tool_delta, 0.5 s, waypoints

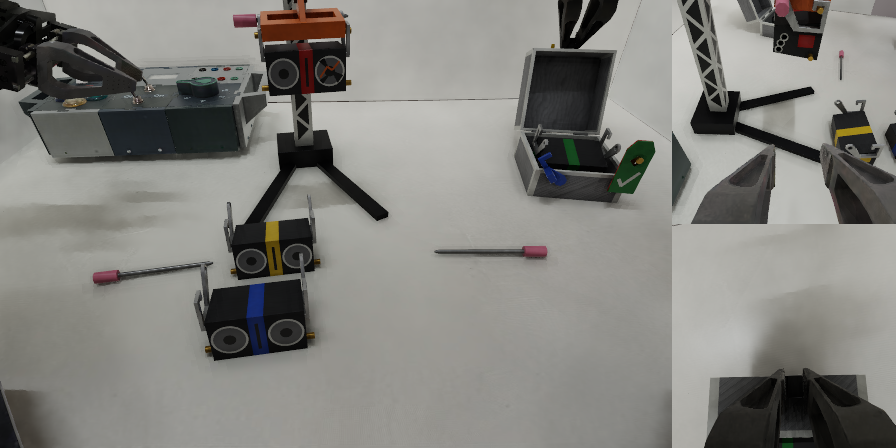R 358 164 662, 4 97 22, 98 0 -19, 10. L -229 138 443, 92 36 15, 15 0 -99, 29. Camera 315, -1 61 79, 100 2 0

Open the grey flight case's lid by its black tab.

R502499497501501499517 L500500500500500500501
